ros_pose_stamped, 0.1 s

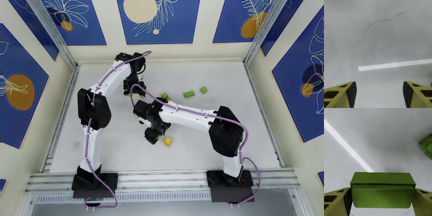R 194 16 82, 1 2 -100, 77 -64 0, 63. L 405 129 111, 0 0 -100, -13 -99 0, 50. Camera -112 -6 851, 51 0 -86, -2 -100 -1
right_pose: {position: {x: 0.1945, y: 0.0162, z: 0.0819}, orientation: {x: -0.904, y: -0.427, z: -0.010, w: 0.007}}
right_gripper: {position: 0.0630}
left_pose: {position: {x: 0.4048, y: 0.1287, z: 0.1107}, orientation: {x: 0.998, y: -0.063, z: 0.000, w: 0.002}}
left_gripper: {position: 0.0496}

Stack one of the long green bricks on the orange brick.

right_pose: {position: {x: 0.1755, y: -0.0188, z: 0.1031}, orientation: {x: -0.899, y: -0.437, z: -0.016, w: 0.009}}
right_gripper: {position: 0.0497}
left_gripper: {position: 0.0505}
